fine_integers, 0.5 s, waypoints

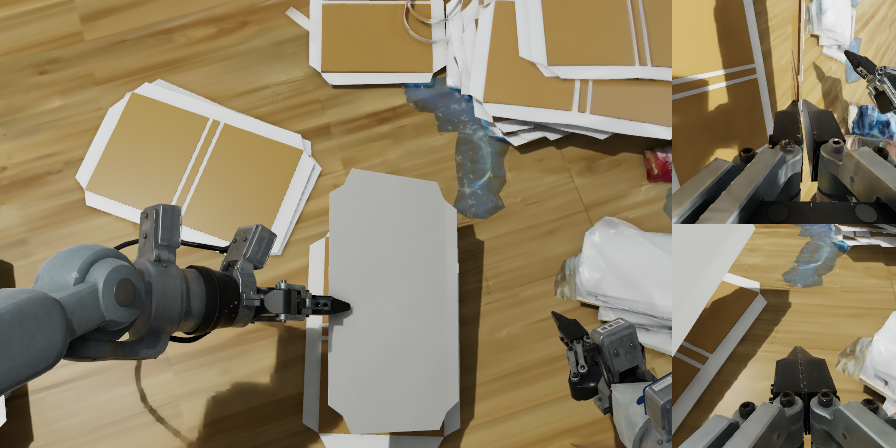R 333 -283 108, 78 20 -59, 25 -97 0, 0. L 377 -34 178, -4 -80 -60, -27 -57 78, 4. Camera 123 22 1209, 32 -6 -95, -19 -98 0
33255,-28304,10767,-26777,-3473,-13670,0,37657,-3435,17838,21895,-3215,1049,401

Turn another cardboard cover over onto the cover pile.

33266,-28286,10773,-26784,-3471,-13664,0,44166,1791,26049,23001,-9552,4841,0
